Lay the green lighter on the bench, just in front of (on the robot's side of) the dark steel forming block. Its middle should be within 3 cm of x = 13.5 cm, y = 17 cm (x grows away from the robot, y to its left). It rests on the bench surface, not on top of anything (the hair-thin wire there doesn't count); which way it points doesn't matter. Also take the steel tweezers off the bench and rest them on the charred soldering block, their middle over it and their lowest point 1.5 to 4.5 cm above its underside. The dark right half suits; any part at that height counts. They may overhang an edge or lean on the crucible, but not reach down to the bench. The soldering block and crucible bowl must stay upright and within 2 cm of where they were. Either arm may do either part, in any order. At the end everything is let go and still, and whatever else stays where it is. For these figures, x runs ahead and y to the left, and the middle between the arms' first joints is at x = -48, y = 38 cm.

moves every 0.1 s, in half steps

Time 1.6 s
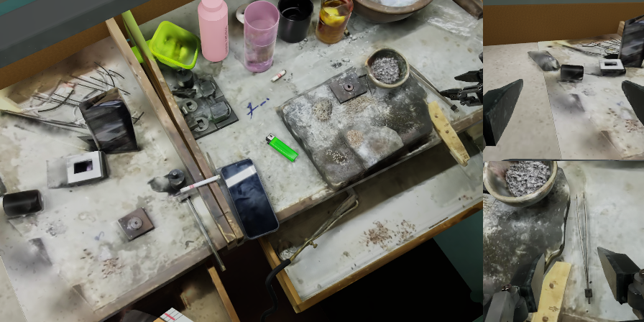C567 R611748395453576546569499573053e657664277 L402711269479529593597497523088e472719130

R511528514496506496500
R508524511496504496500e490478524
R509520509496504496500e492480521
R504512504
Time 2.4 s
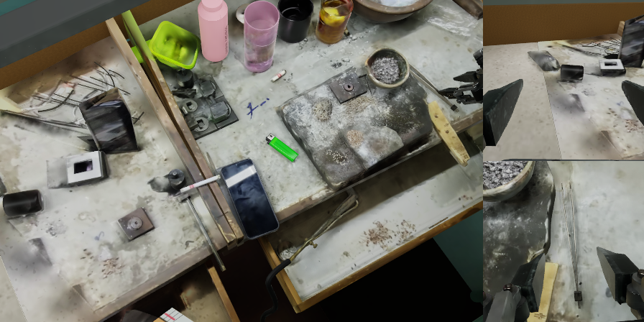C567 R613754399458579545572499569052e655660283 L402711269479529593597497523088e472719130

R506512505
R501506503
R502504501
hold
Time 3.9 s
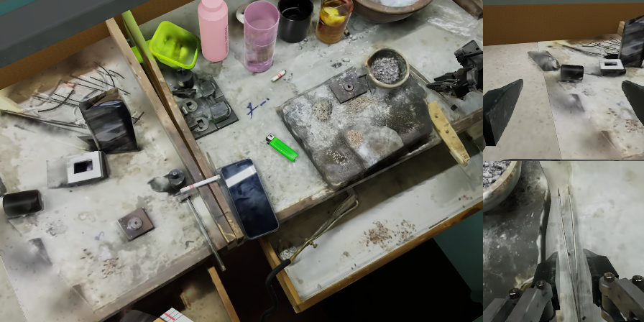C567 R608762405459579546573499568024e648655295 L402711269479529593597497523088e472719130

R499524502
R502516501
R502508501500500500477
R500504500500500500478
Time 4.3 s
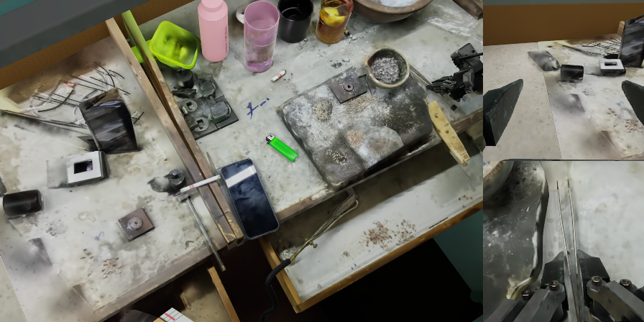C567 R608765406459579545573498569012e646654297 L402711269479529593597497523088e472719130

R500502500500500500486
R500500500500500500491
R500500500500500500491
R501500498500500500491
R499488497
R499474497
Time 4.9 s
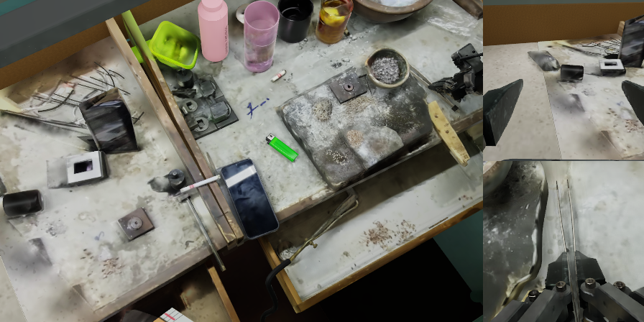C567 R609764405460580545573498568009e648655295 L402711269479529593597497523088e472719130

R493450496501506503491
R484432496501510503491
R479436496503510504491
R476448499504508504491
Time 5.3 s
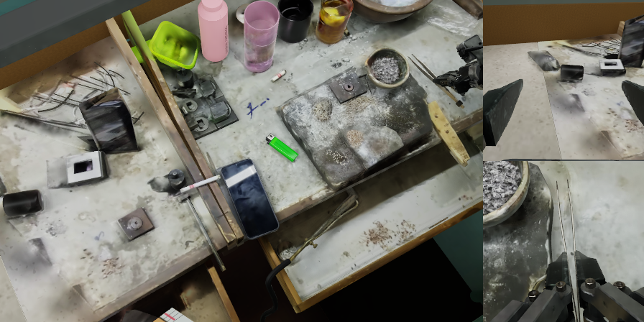C567 R607755404463580547577498564009e652657289 L402711269479529593597497523088e472719130

R486472497
R491486500
R497496501
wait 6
R498500499500504500491
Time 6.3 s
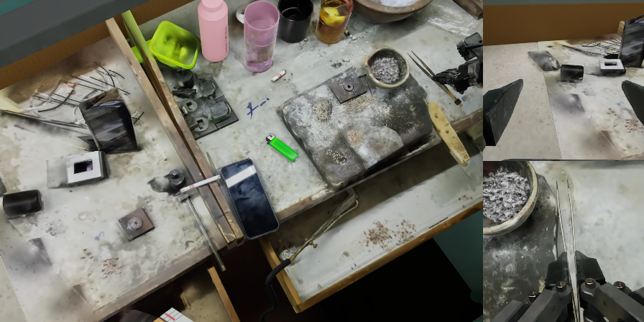C567 R606752404463579549578498562009e653658287 L402711269479529593597497523088e472719130

R496500496500508500491
R487498487500516500491
R482498482500526500491
R471498477499530502491
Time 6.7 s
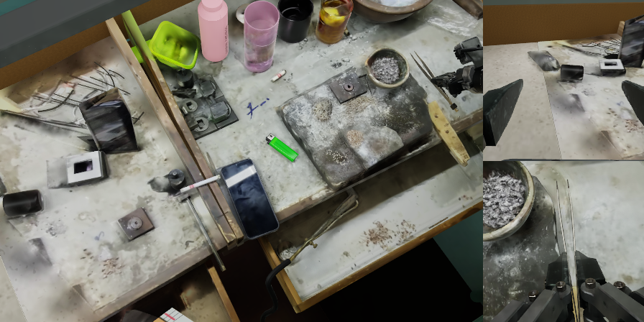C567 R604752402471579554587498549009e655660284 L402711269479529593597497523088e472719130

R469498473499532502491
R468500471500534500491
R469502469498534499491
R466502470500532500491
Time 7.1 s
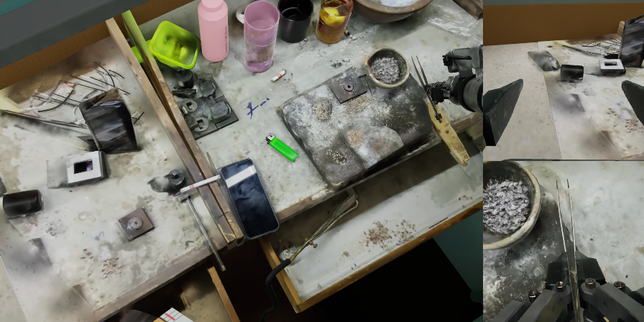C567 R599752398486579559597499524009e655661282 L402711269479529593597497523088e472719130

R469502473500532500491
R469504469498534499491
R470504471498534499491
R469512473498530499491
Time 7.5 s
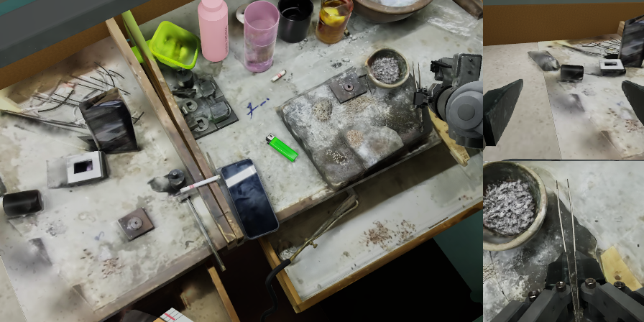C567 R593752395501579561600500498009e653658287 L402711269479529593597497523088e472719130

R476516477499524497491
R486518479499516497491
R490520484498510499491
R496520487496508498491
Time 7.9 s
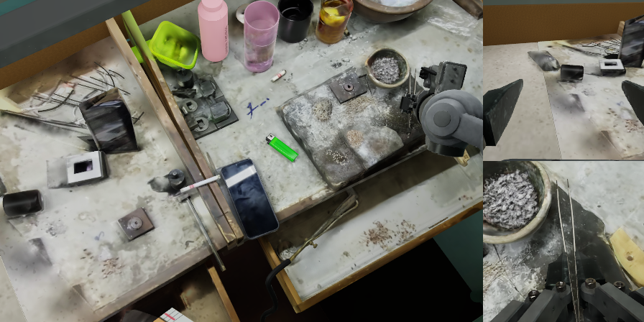C567 R590754393509579561599500486009e649655293 L402711269479529593597497523088e472719130

R497520487497508496491
R498518490499508497491
R500518491
R502518492
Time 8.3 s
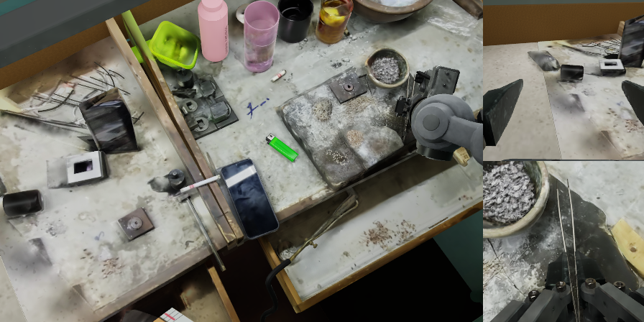C567 R589757392512579560598499482009e647653296 L402711269479529593597497523088e472719130

R504514493
R503508495
R504506497
R504504497
R504504496
R504504496
R502504496
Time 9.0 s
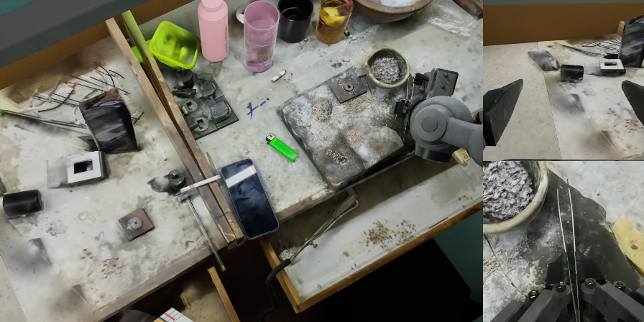C567 R590758391512579560598499482009e647653296 L402711269479529593597497523088e472719130

R501504498
hold
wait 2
R500500500500502500517
R500500500500502500517
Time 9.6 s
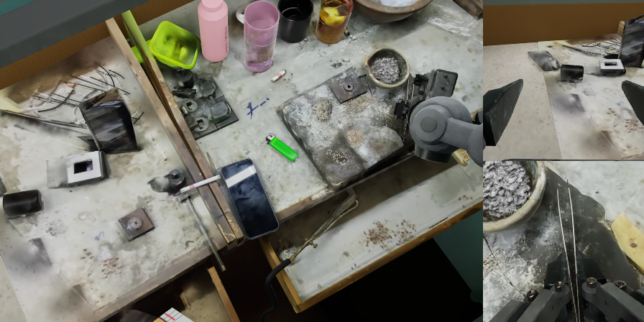C567 R590758391512579560598498482020e646653297 L402711269479529593597497523088e472719130

R500500500500500500515
R500500500500500500506
hold
hold
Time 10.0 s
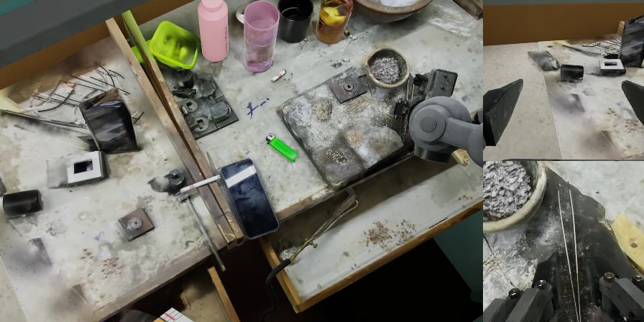C567 R590758391512579559598498482025e647653297 L402711269479529593597497523088e472719130

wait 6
R501486498
R499474497
R485456495502494501500
R471444490502488501500
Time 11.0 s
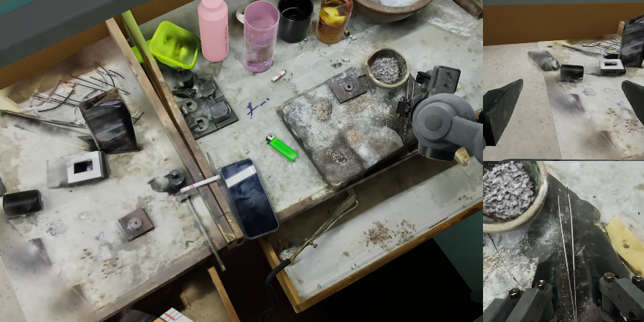C567 R589753390512580559599497484025e648654294 L402711269479529593597497523088e472719130

R450454484502480501500
R433466482502472501500
R426482479500466500507
R426490479502466501507
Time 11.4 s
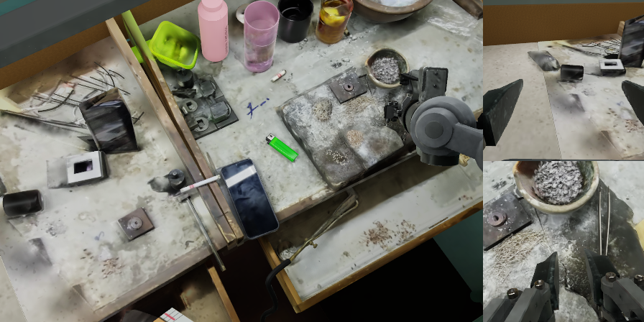C567 R577748385500579561600497504028e650655292 L402711269479529593597497523088e472719130

R447496485502478501506
R449498481501478498505
R436498479499470497500
R445502479498476499500
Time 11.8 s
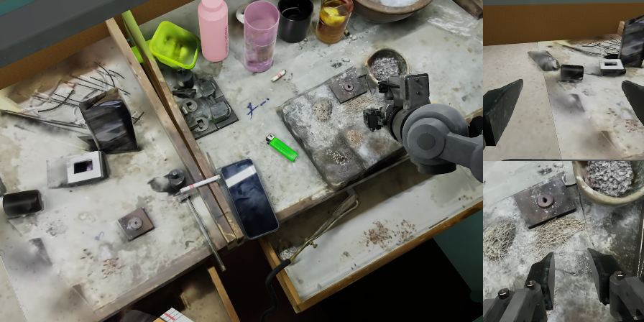C567 R566747381490579560598496522034e649654293 L402711269479529593597497523088e472719130

R448500483501476498505
R436500477501468498500
R448500479499476497500
R452502480499476497500
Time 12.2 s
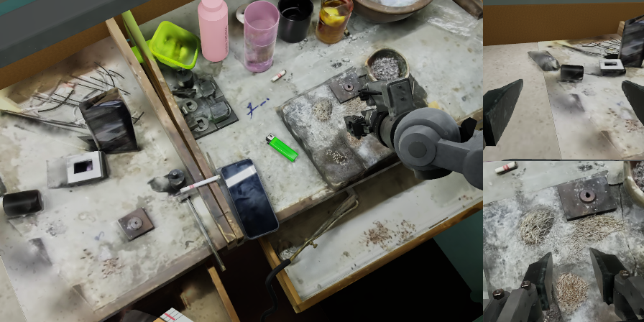C567 R556747377480579558592495539038e647653296 L402711269479529593597497523088e472719130

R436500479501470498500
R451500482501478498500
R450502479499476497506
R436502475499468497507
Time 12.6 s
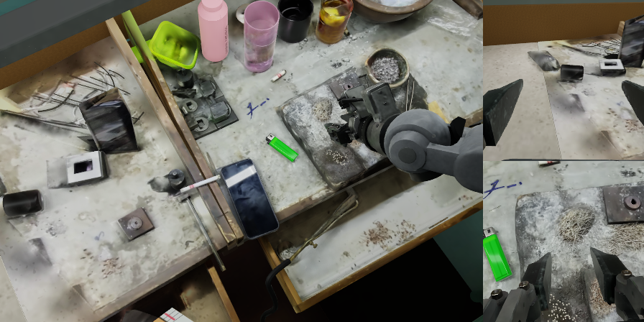C567 R545747373470579554583494556041e645650299 L402711269479529593597497523088e472719130

R451500482501476498505
R452508485501480498505
R441514479499476497500
R445514479499476497500
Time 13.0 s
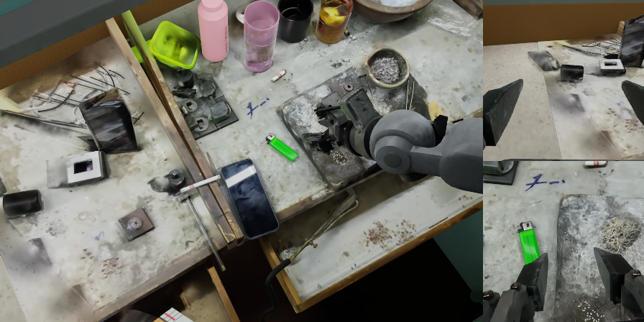C567 R534748369462579548572493569046e640647304 L402711269479529593597497523088e472719130

R456516485501482498500
R464518487500488500500e466474528
R469518487498488499500e467474526
R477512493501490498500
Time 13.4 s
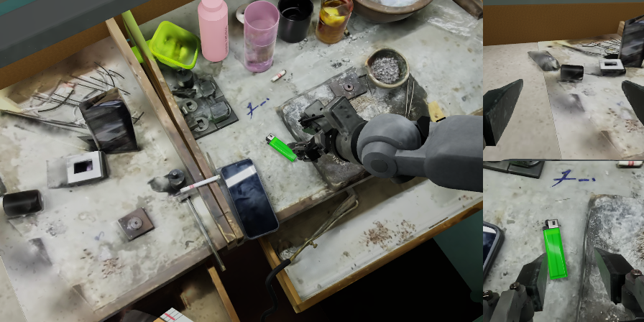C567 R528752366458579544565493575047e634643309 L402711269479529593597497523088e472719130

R481506497503494499500
R483508494501494498500
R485508495
R487506496500496500500
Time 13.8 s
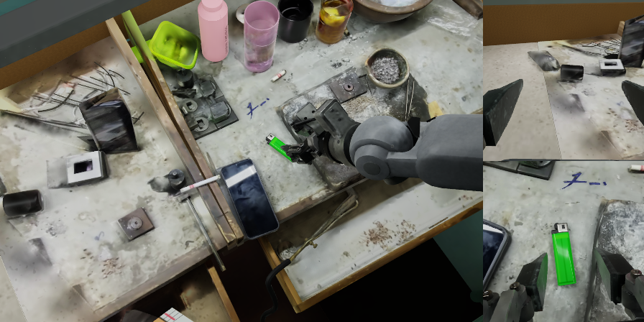C567 R525753365457579543563491577047e631642311 L402711269479529593597497523088e472719130

R487506496500494500500
R486506497e484486510
R490504497e485486508
R496500498
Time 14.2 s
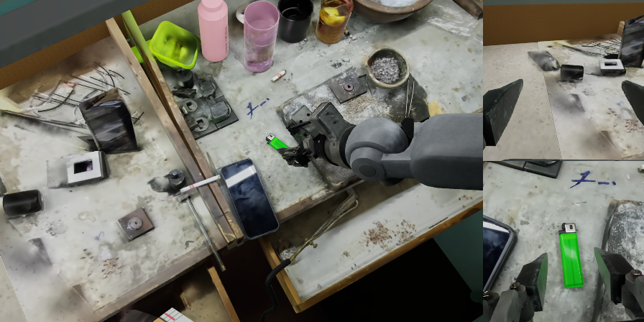C567 R523754364457579542561491579047e628641313 L402711269479529593597497523088e472719130

hold
hold
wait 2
R497506501
R496512503
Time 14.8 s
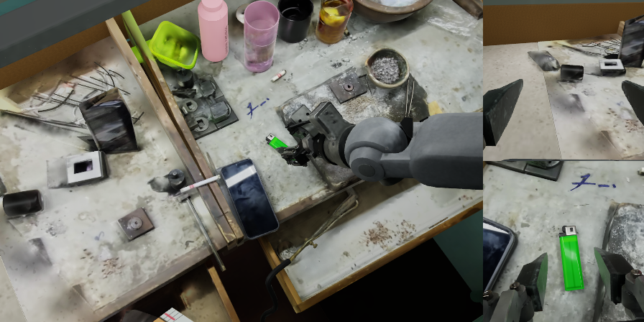C567 R522754365456579543561491579047e628640313 L402711269479529593597497523088e472719130

R497528505498498499490
R496540507498498499490
R498542508500498500488
R498542504500498500493
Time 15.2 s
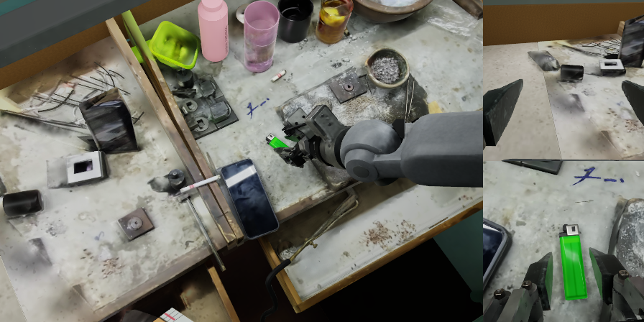C567 R521761366455579542560492580036e624641316 L402711269479529593597497523088e472719130

R501530503
R502520501
R500510500500500500466
R501506498500500500466
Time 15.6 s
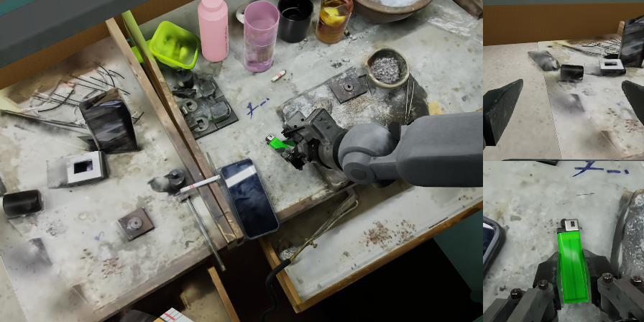C567 R521764366455579542560492580023e622642318 L402711269479529593597497523088e472719130

R501502498498500499476
R501502498498500499478
R502502501501500498478
R503502499501500498478
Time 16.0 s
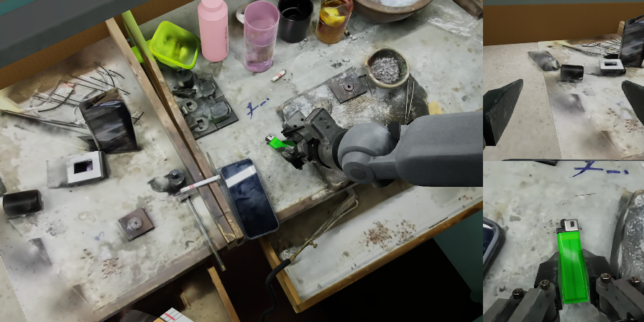C567 R521764367455579542560492579022e622642318 L402711269479529593597497523088e472719130

R498492499
R496484500500496500490
R488470501500492500490
R486460506500492500490
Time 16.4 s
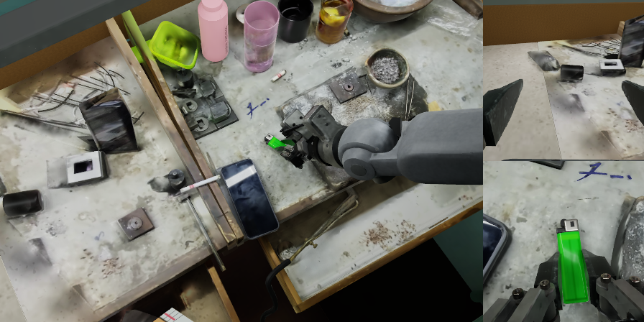C567 R520761366455580539557492582022e623641317 L402711269479529593597497523088e472719130

R484462510502492501490
R484470510502494501490
R491484509
R495490506
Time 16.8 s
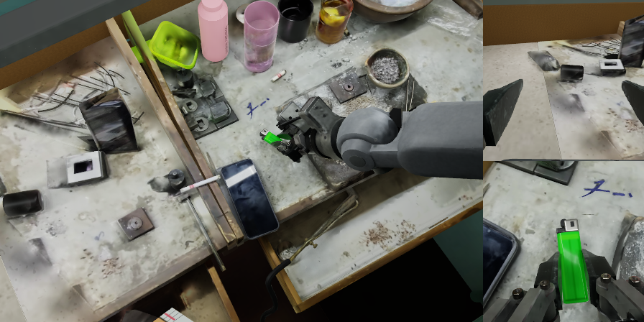C567 R518757367453580538554492584022e623639317 L402711269479529593597497523088e472719130

R498494504
R498496504
R499496502
R499496502
R499496502
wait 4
R495500502500494500490
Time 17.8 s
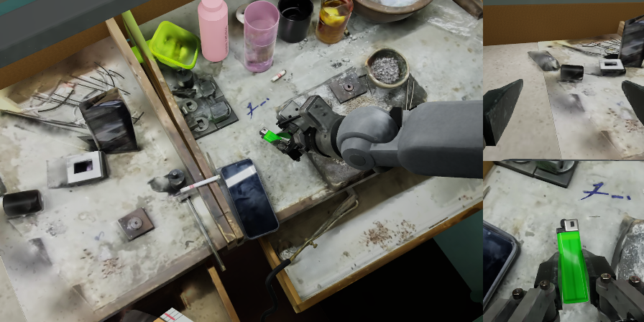C567 R518756367453580538553492584022e623639317 L402711269479529593597497523088e472719130

R490500502500490500490
R482502509502480501490
R473504509502472501490
R470504514500468500490
